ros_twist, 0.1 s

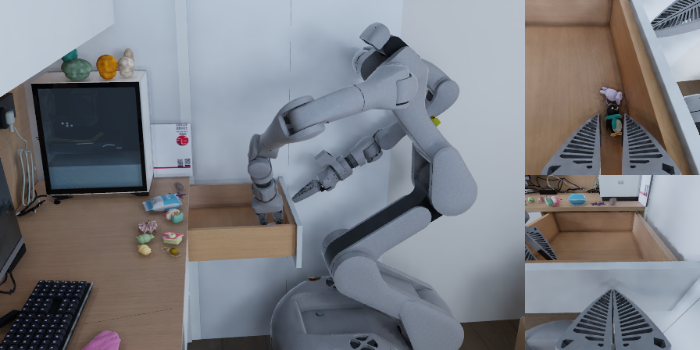R 221 -243 -54, 82 0 -57, -1 -100 -1, 0. L 331 -74 -84, -18 -44 -88, -98 16 12, 37. Camera 561 1720 768, -10 -93 -34, -99 11 0

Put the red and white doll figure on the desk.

right_twist: {linear: {x: 0.000, y: 0.000, z: 0.000}, angular: {x: 0.00, y: 0.00, z: 0.00}}
right_gripper: {position: 0.000}
left_twist: {linear: {x: 0.006, y: -0.014, z: -0.024}, angular: {x: -0.02, y: -0.02, z: -0.02}}
left_gripper: {position: 0.035}
